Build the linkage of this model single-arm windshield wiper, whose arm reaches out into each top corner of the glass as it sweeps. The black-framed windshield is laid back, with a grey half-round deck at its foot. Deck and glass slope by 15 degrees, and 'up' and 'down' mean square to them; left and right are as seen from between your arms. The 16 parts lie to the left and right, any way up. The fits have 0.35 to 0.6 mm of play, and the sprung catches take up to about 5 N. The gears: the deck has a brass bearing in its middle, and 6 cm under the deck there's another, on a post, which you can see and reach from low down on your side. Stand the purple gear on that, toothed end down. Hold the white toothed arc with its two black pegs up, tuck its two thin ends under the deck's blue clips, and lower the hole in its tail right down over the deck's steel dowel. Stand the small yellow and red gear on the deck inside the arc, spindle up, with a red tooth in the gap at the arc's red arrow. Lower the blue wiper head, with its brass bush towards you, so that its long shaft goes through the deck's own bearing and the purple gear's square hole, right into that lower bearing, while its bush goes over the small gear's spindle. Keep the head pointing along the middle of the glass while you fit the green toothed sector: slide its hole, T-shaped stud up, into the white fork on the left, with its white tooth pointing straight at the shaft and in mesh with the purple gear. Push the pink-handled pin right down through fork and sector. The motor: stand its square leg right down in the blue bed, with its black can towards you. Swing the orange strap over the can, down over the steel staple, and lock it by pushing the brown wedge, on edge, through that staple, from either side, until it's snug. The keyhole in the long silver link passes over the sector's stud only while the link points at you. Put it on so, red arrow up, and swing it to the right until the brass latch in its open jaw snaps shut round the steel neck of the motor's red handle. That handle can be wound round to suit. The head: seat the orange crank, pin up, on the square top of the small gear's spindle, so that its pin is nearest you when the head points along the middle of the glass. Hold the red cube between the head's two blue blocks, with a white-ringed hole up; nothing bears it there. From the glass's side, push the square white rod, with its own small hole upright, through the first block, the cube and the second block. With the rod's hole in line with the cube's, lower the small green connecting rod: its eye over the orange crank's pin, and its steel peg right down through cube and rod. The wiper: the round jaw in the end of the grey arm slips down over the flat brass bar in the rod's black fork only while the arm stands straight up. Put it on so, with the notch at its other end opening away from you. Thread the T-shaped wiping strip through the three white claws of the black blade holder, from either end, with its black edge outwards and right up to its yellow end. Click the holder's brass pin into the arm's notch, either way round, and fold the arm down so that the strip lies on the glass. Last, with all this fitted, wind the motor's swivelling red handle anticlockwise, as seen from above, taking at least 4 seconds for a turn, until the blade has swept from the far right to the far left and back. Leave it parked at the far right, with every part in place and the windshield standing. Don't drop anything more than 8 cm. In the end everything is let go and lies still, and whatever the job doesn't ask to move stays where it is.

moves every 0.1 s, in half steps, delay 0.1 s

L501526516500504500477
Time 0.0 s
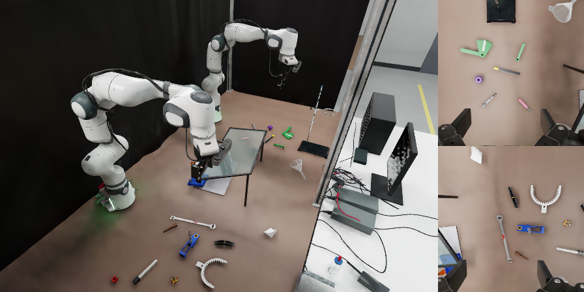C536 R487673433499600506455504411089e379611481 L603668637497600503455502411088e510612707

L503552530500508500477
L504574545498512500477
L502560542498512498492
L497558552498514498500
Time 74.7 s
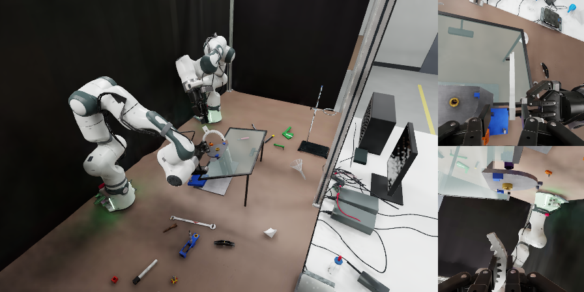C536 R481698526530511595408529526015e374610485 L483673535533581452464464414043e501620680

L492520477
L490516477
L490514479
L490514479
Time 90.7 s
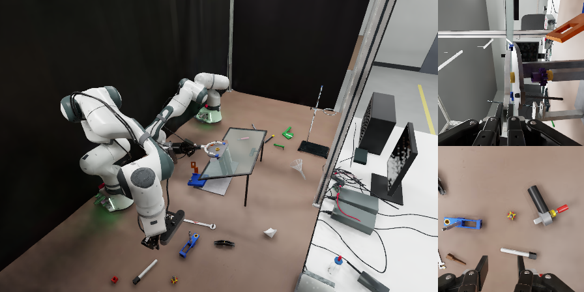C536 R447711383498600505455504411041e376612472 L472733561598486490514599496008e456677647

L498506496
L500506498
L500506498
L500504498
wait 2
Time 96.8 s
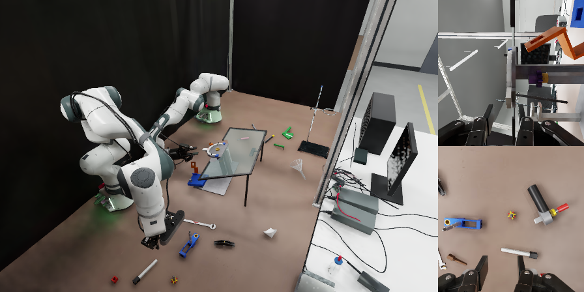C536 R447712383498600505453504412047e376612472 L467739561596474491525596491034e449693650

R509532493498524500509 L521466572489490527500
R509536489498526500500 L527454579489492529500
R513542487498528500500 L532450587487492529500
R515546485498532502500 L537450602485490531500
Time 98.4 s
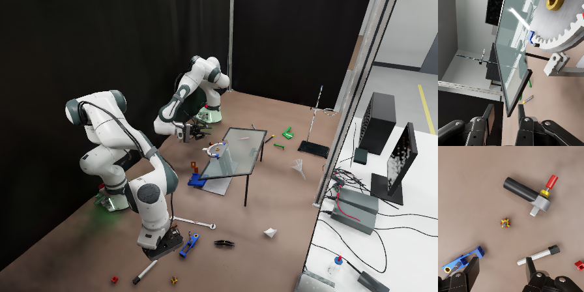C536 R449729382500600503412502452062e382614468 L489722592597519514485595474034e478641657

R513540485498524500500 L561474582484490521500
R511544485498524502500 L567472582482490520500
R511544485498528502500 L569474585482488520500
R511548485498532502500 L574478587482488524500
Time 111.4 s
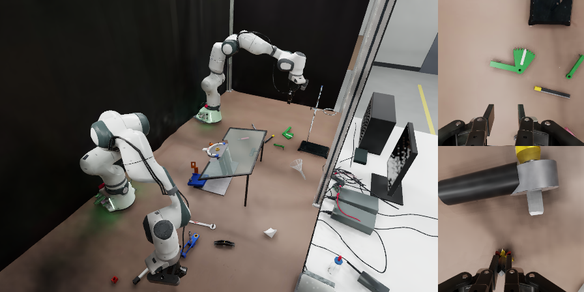C536 R453774380500600500401499515012e405630455 L633711672496600503455501411034e523616706

R518406528498496498490
R526386549496494500490
R535382578494490499490
R537386602494490501490
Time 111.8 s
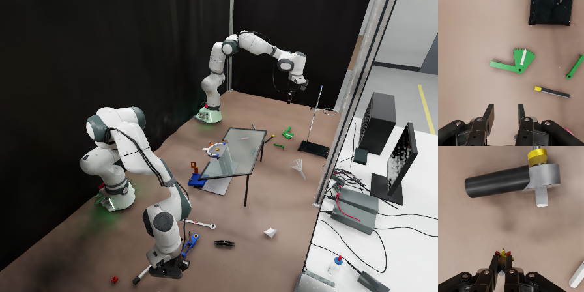C536 R458762383503600501401502512012e401625459 L633711672496600503455501411034e523616706

R538396616492490501490
R535404618492490501490
R531412619492490499490
R531418619492490499490
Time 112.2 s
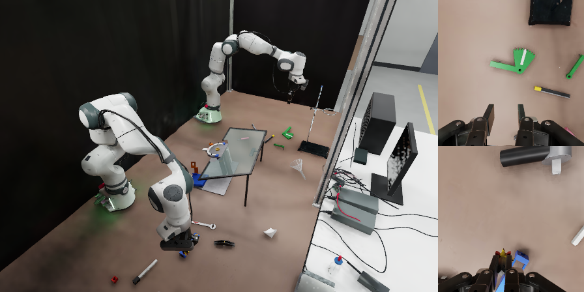C536 R467746399505600500400505505012e391617470 L633711672496600503455501411034e523616706

R524432609492492499490
R521442596492494499490
R516452586492494499490
R509468557494498501490
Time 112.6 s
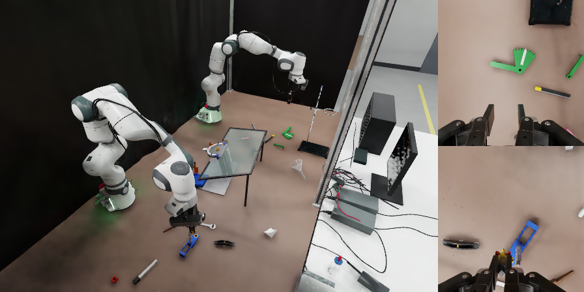C536 R473735416507600499400507499012e382612477 L633711672496600504455501411034e523616706

R509470557492498501490
R511470559492496501490
R515466572492496501490
R511472559492498501490
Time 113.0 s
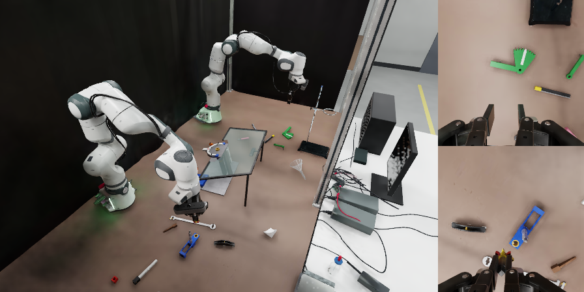C536 R476730426508600499400508495012e377611480 L633711672496600504455502411034e523616706

R510470563492498499490
R510470565492496499490
R511468573492496499490
R507474559492498499490
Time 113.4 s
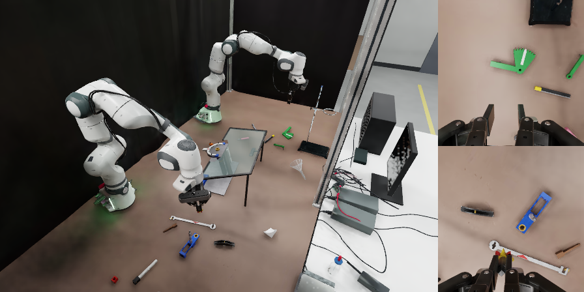C536 R480726437509600498401509492012e374610482 L633711672496600504455502411034e523616706

R508474563490498499490
R508474565490496499490
R509472575490496499490
R506478561492498499490
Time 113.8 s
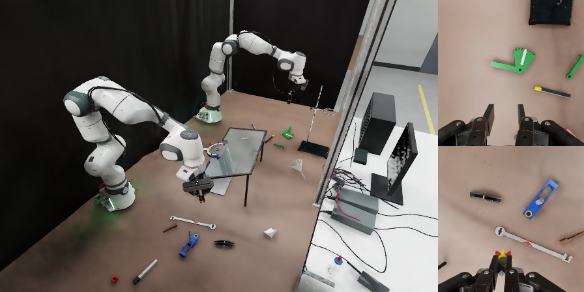C536 R482722448510599497401510488012e370609485 L633711672496600504455502411034e523616706

R506478563492498499490
R506478565492498499490
R507476575490496497490
R507480559490498497490
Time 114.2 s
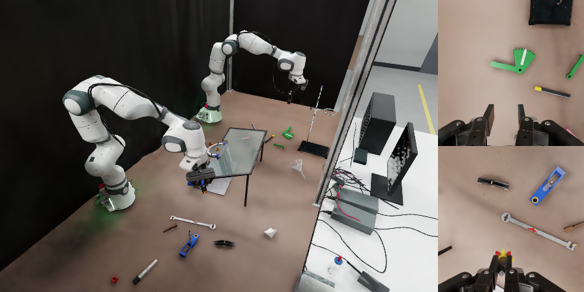C536 R484718460511599497402511484012e368609486 L633711672496600504455502411034e523616706

R504482563490498497490
R504482567490498497490
R505480575490496497490
R502484560492498497490
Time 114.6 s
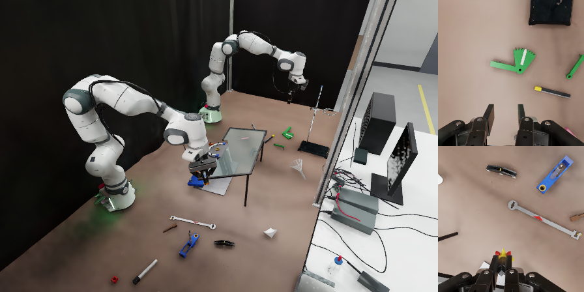C536 R486716471513599496403512480012e366609488 L633711672496600504455502411034e523616706

R502484562492498497490
R502484566492498497490
R503484577490496497490
R502486562492498497490
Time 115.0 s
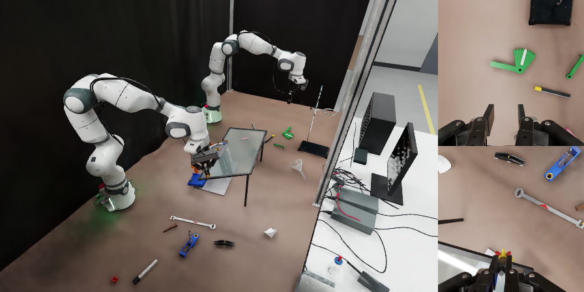C536 R487714483514599496404513477012e364609490 L633711672496600504455502411034e523616706

R504486565492498497490
R506486567492498495490
R507486577490498495490
R508486561490498495490
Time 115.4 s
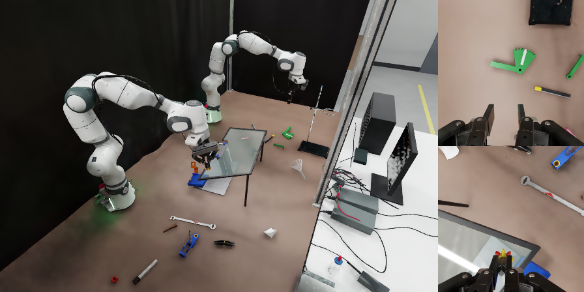C536 R487712495515599496405513473012e363609491 L633711672496600504455502411034e523616706

R508486565490498495490
R510486569492498495490
R513488580492498495490
R512488563492498495490
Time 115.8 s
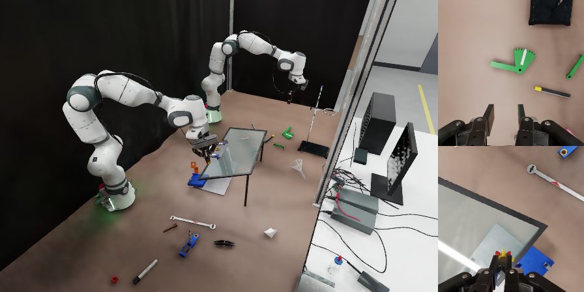C536 R486712506517598495406514469012e363609493 L633711672496600504455502411034e523616706

R514492566492498495490
R514496570492498495490
R517500582492498495490
R518502568492498495490
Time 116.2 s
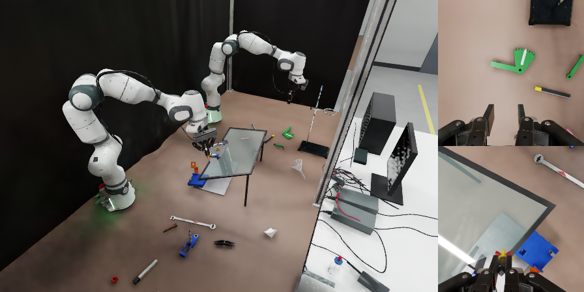C536 R485710518519598494407516466012e362609494 L633711672496600504455502411034e523616706

R519506574494498495490
R523510576494498495490
R524514589494498495490
R525512575494498495490
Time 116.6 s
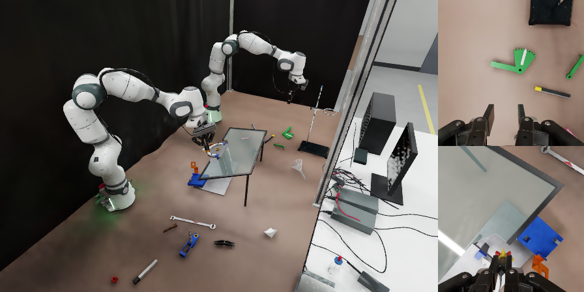C536 R484710529520598493409516463012e364609495 L633711672496600504455502411034e523616706

R525516579496498496490
R527518583496498496490
R526520593497496494490
R527518579497498494490
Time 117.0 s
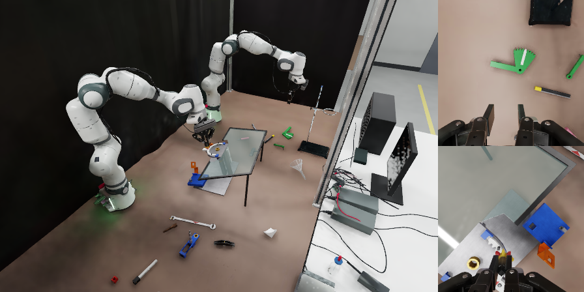C536 R484712540521598493410516460012e367609497 L633711672496600504455502411034e523616706

R527526577497498494490
R530532569497498494490
R532534567499498494490
R530532563
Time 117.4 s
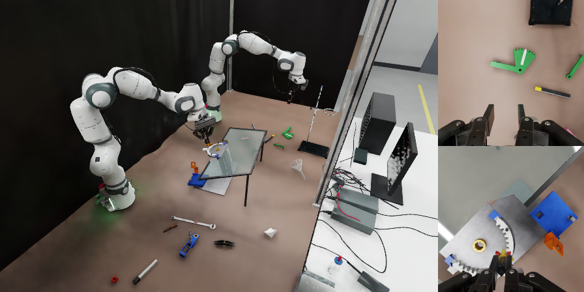C536 R484715550522597492411516457012e372610499 L633711672496600504455502411034e523616706

R532534545
R533534529
R533532517
R531530515
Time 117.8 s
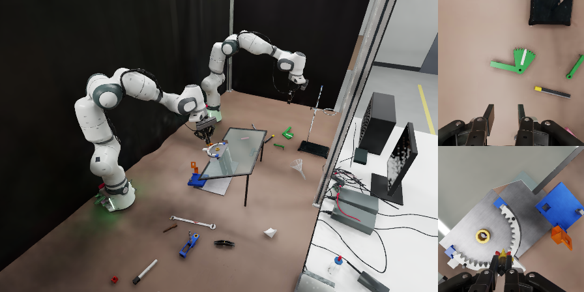C536 R485719555522597492412516455012e377611500 L633711672496600504455502411034e523616706

R529528513499504494490
R529526511499504494490
R529526511499504494490
R529524511
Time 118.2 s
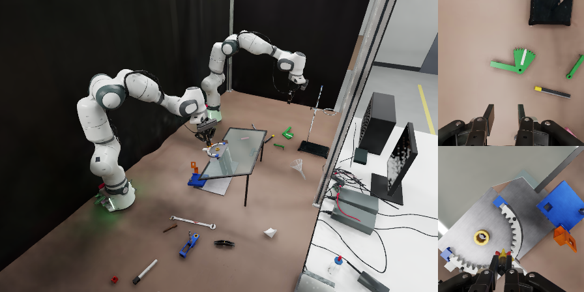C536 R486723555522597492412516456012e380611500 L633711672496600504455502411034e523616706

R527518511
R527514511
R525508510
R525506510
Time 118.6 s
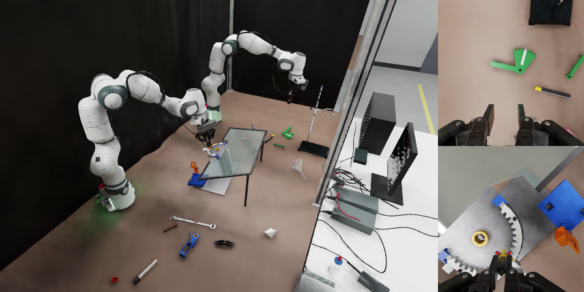C536 R486725555522597491412516456012e381612500 L633711672496600504455502411034e523616706

R525506510
R525506508
R521508510
R513508507
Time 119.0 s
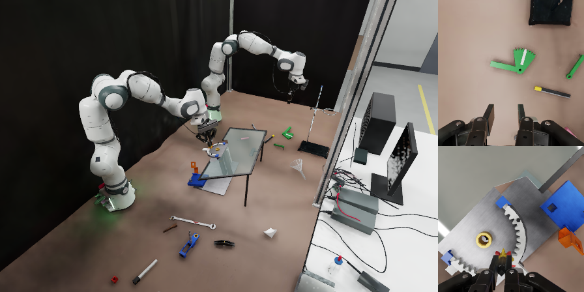C536 R488725555524597491412518456012e382612500 L633711672496600504455502411034e523616706

R507506507
R502500504
hold
R496496498
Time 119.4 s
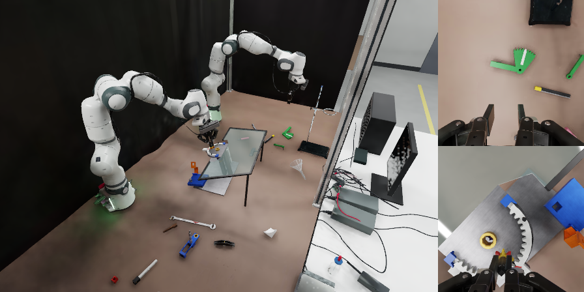C536 R490726557524597491412518457012e385613501 L633711672496600504455502411034e523616706

R496496496
R496496496
R496496496
R496496496
R496496496
R496496496
R496496496
R496496496
R496498496
R494500495
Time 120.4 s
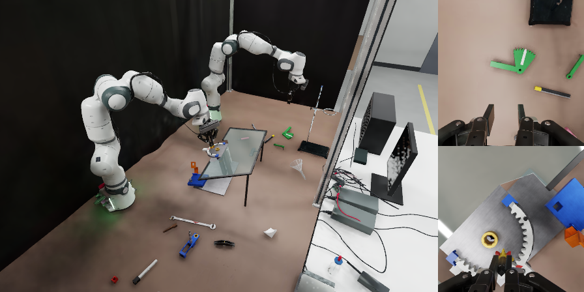C536 R490725557524597491412519457012e384613501 L633711672496600504455502411034e523616706

R494502495
R494502495
R496502496
hold
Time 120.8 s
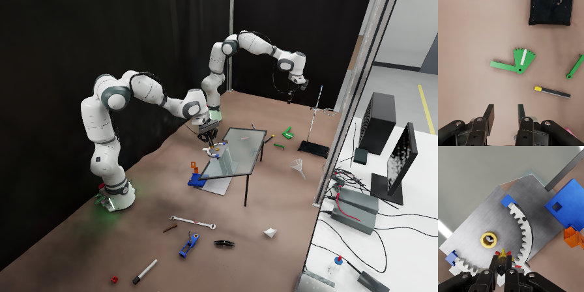C536 R489725557524597491412518457012e384613501 L633711672496600504455502411034e523616706

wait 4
R502506500
R502512500500498502490
R504514500
R506520503
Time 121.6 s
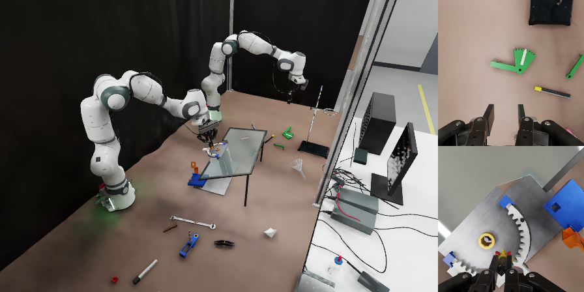C536 R489726556524597491412518457012e384613501 L633711672496600504455502411034e523616706

R508524503
R510524505
R511522507
R513520511
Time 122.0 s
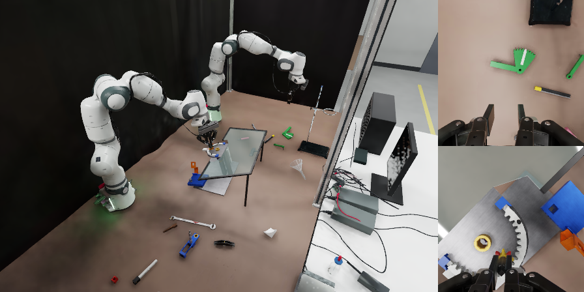C536 R488727555524597490412517456012e384613501 L633711672496600504455502411034e523616706

R513516511
R513516513
R513514513
R513514513
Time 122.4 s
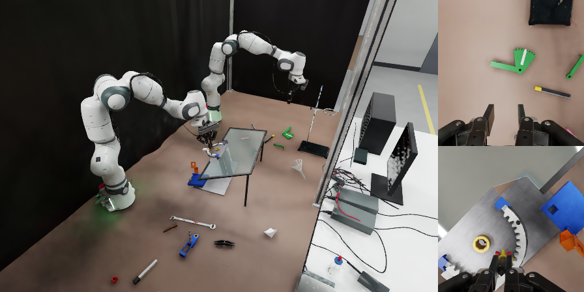C536 R488728555524597490412517456012e384613501 L633711672496600504455502411034e523616706

R511514511
R511510509
R510504505
R506500505
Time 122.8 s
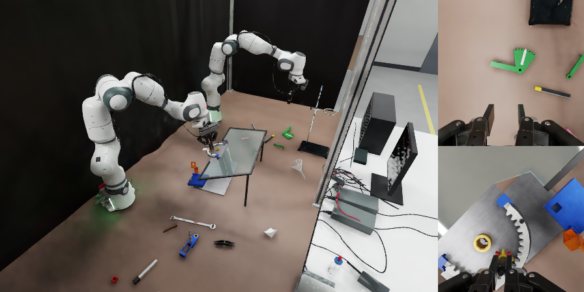C536 R489730556524597491412517456012e386613501 L633711672496600504455502411034e523616706

R504496502
R502494500
R500496500
hold
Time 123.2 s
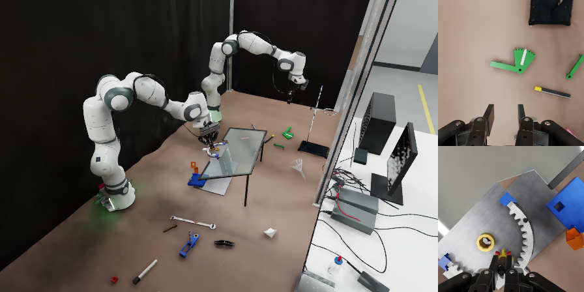C536 R490730556524597491412518456012e387614501 L633711672496600504455502411034e523616706

hold
R496500498
R496500498
R496500498
R496500498
R496500498
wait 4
R496498500
R494500501500498502490
R492500501
R492500501
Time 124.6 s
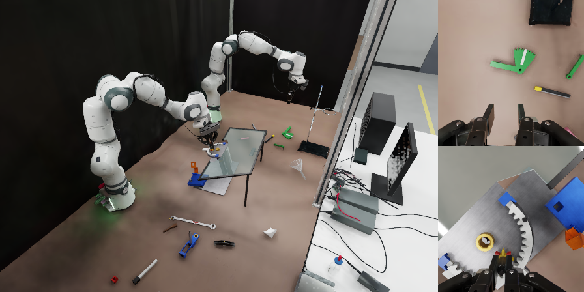C536 R490730556523597491412517456012e387614501 L633711672496600504455502411034e523616706

R492500501
R490502501
R490502501
R492502499
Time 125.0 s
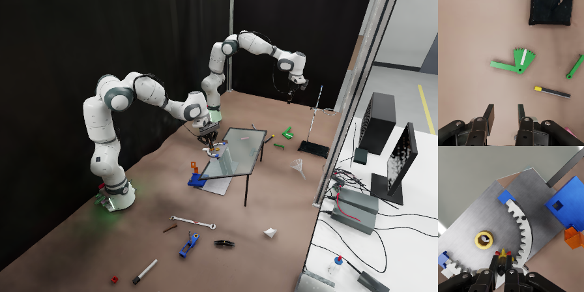C536 R489730557523597491412517456012e387614501 L633711672496600504455502411034e523616706

R492500499
R494500497
R494500497
R494500497
R494500497
R494498497
R496498500
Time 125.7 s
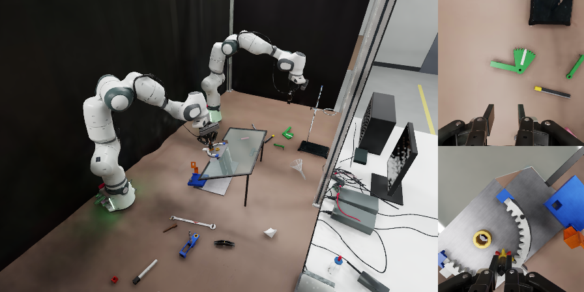C536 R489730557523597491412516455012e387614501 L633711672496600504455502411034e523616706

R496496500
R498496500
hold
hold
hold
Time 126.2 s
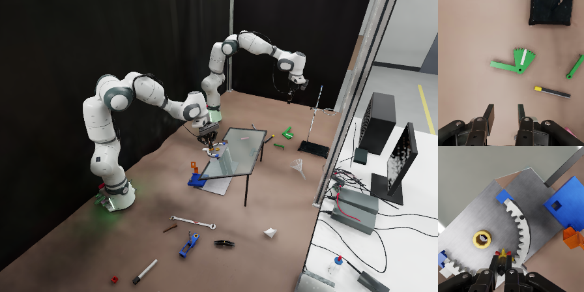C536 R489730557523597490412517455012e386613501 L633711672496600504455502411034e523616706

hold
hold
hold
hold
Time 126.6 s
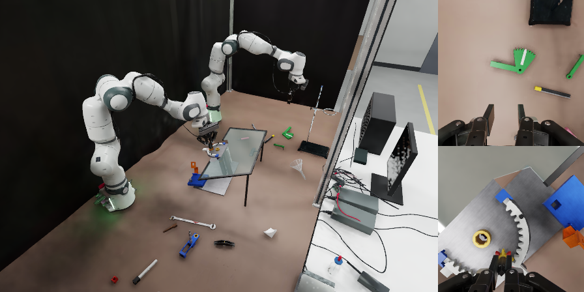C536 R488730557523597491412517456012e386613501 L633711672496600504455502411034e523616706

hold
R500502500500500500526
R500502500500500500526
R500502500500500500526
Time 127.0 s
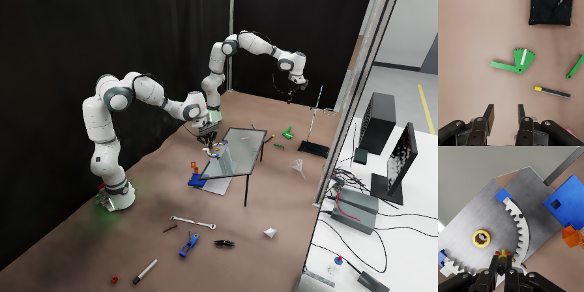C536 R488730557523597491412517456017e386613501 L633711672496600504455502411034e523616706

R502500500500500500516
R504498500500500500505
R504496500
R504496500
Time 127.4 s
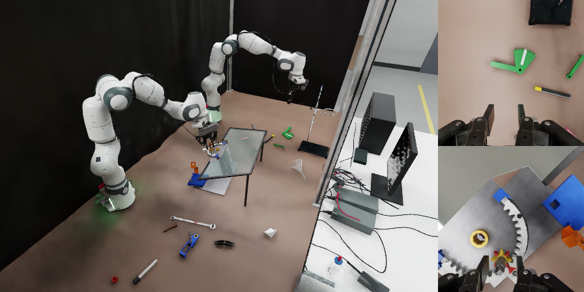C536 R488730557523597491412516456038e386613501 L633711672496600504455502411034e523616706

R504498502
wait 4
R500486504
R496472504
R488450505
R480430504
R480442504
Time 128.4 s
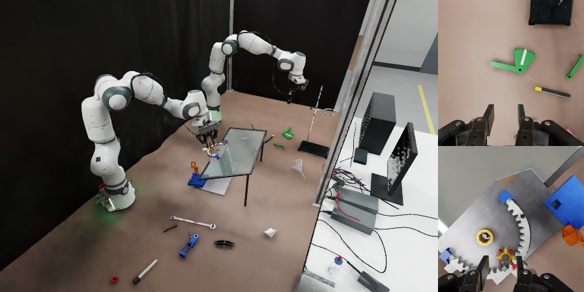C536 R488726557523597492412517456038e384613501 L633711672496600504455502411034e523616706

R482462504
R486486503
R490502501
R492506501
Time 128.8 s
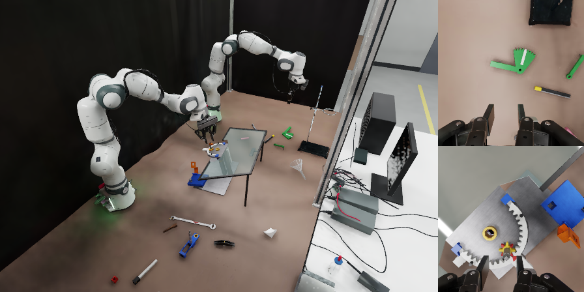C536 R487719557523597491412517456038e379611500 L633711672496600504455502411034e523616706

R496506502
R498504502
R500504502
R500504502
